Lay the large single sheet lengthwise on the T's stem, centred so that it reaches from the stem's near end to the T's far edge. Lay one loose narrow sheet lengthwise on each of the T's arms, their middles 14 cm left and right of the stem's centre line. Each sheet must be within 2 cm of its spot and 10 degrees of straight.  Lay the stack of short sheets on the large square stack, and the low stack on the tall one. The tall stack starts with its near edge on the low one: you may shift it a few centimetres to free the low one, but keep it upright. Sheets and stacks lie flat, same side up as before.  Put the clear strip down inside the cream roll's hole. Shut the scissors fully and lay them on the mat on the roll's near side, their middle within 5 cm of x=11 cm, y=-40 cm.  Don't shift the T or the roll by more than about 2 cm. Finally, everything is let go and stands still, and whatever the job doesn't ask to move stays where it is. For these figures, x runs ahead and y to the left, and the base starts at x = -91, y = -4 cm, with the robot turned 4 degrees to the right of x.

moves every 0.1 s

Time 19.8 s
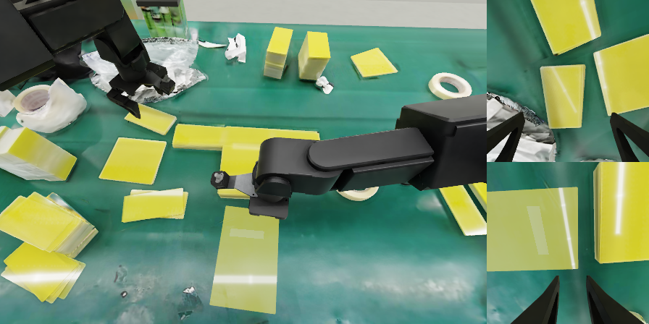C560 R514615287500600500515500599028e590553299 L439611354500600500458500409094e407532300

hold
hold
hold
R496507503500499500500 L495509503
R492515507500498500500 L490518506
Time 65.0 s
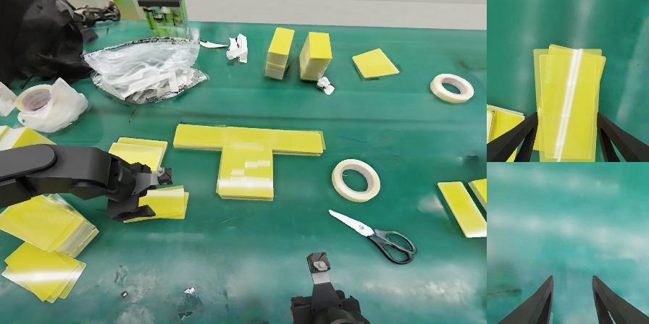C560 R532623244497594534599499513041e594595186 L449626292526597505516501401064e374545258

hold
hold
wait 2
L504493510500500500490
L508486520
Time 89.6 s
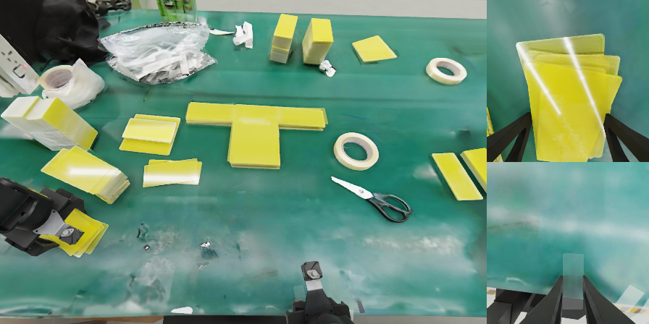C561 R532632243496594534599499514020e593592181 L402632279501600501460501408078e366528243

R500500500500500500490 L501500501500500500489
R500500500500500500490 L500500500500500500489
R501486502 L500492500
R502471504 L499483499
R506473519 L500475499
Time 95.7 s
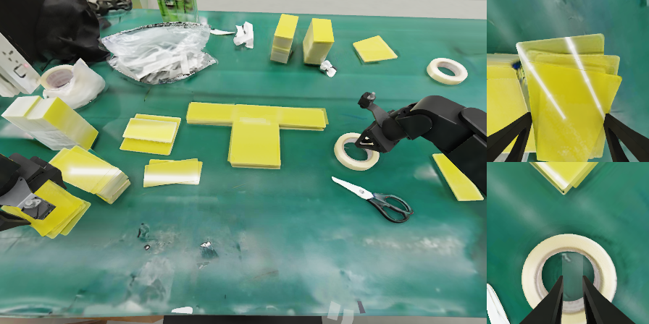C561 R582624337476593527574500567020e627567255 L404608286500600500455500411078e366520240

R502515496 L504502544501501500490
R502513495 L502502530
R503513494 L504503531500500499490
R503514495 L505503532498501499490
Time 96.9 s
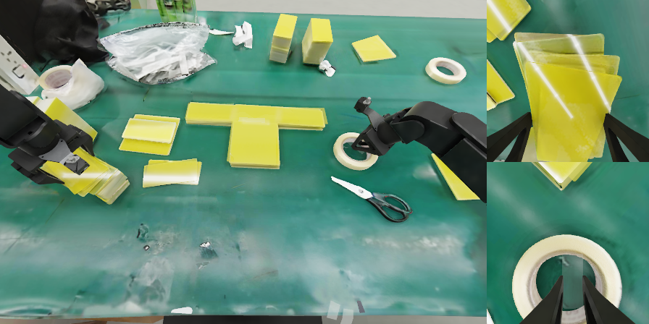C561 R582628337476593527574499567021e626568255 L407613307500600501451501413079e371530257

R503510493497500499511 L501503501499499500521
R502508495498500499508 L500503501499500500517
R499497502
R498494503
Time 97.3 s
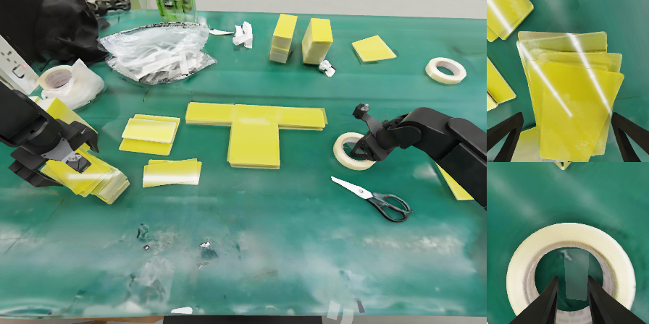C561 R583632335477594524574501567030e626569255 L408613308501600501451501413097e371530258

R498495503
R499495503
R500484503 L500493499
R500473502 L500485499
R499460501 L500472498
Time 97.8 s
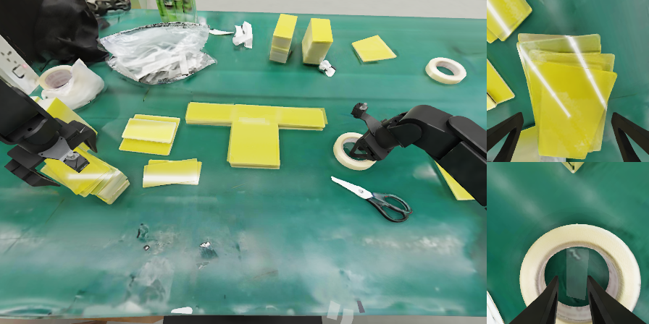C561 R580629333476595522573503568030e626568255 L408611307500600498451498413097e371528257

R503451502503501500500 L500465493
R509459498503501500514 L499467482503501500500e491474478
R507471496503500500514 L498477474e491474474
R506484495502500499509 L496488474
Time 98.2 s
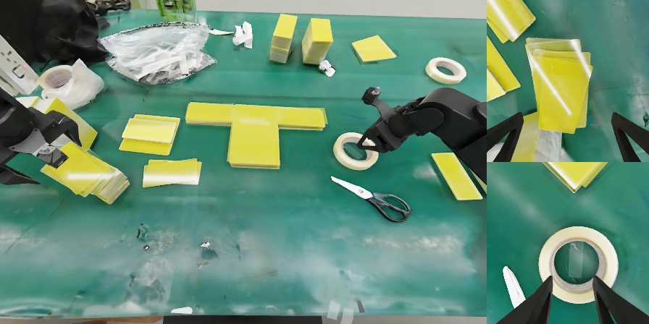C561 R580617333476594524573501568043e629564253 L407600303500600501452501412097e369522252

R505487492501500500520 L501494476
R506488488501501500520 L502494478
R508492490500501499512 L501496481
R507493488500500499520 L500498488
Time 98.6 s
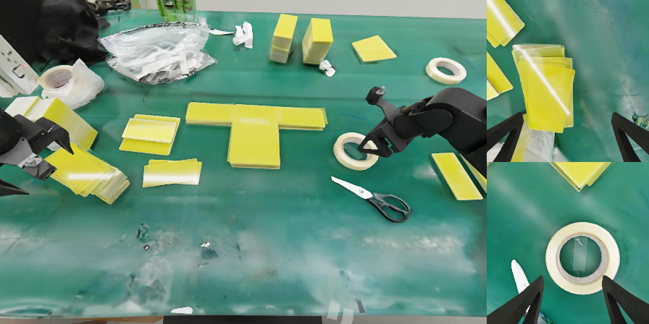C561 R580614330476594525573501568066e631563250 L407598298500600501452501412097e367519248

R505493489500501500519e510486492 L503500493
R506493487500501500512e511484491 L502500494
R508495490 L503500494e500492499
R504495492500499499519 L502500494e500491499
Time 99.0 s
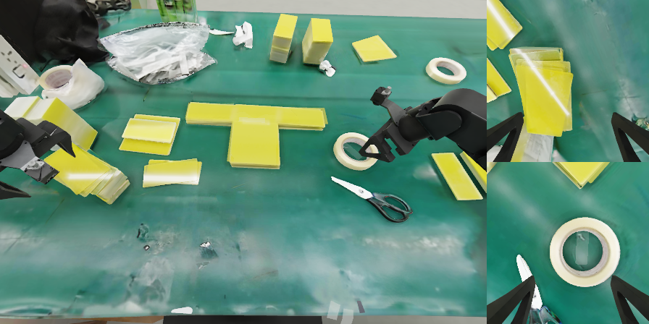C561 R581612327476594526574500567085e633560248 L407599296500600500451500413097e367519248

R503497490499500499519 L500496497
R505498488499500499512 L499498498
R505497488
R506497489
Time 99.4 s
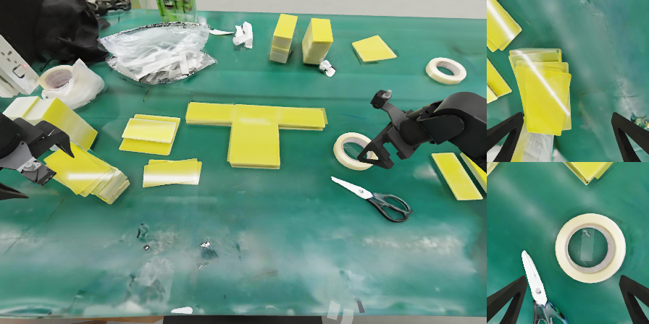C561 R580612324476594525573500568099e634560247 L407598296500600500451500413097e367518247

R506497493
R505498495
R506497497
R505497497
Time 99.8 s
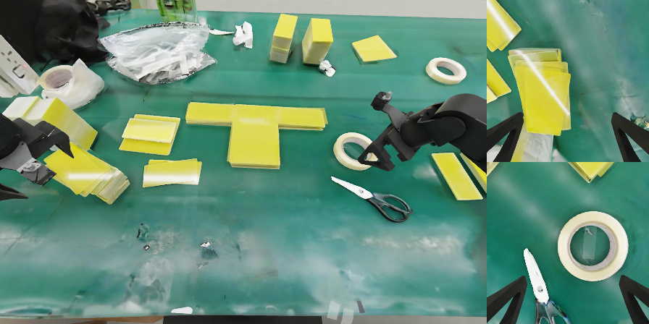C561 R580612324476594525573500568099e634559246 L407598296500600500451500413097e367517247

R506498497
R506498498
R505498498
R502499499
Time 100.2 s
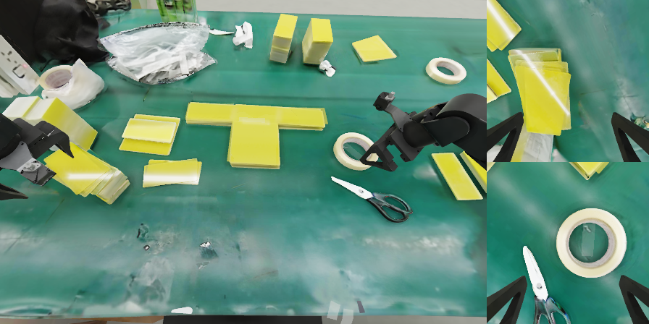C561 R581611323477594525574500568099e635558246 L407598296500600500451500413097e367517247

hold
hold
hold
hold
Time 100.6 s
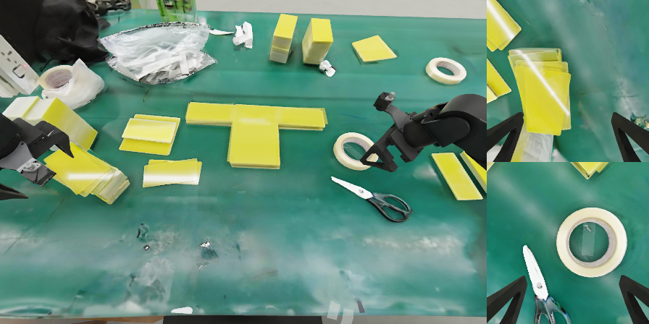C561 R582612323477594524574500568099e635558246 L407598296500600500451500413097e367517247

hold
hold
hold
hold
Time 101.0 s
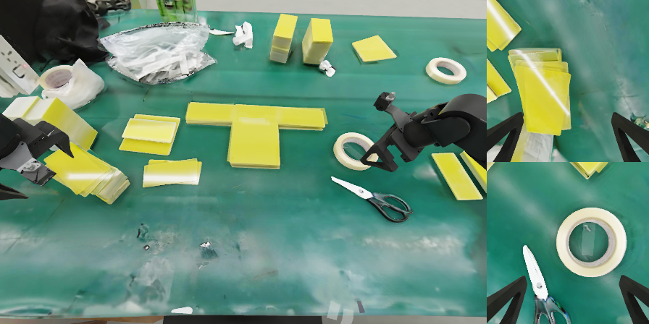C561 R582611323477594525574500568099e635558246 L407598296500600500451500413097e367517247

hold
hold
hold
hold
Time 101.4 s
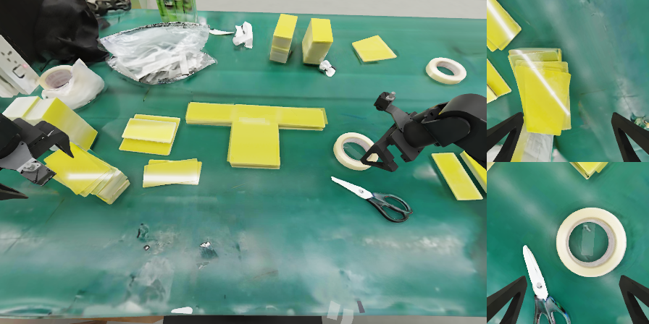C561 R582611323477594525574500568099e635558246 L407598296500600500451500413097e367517247

done
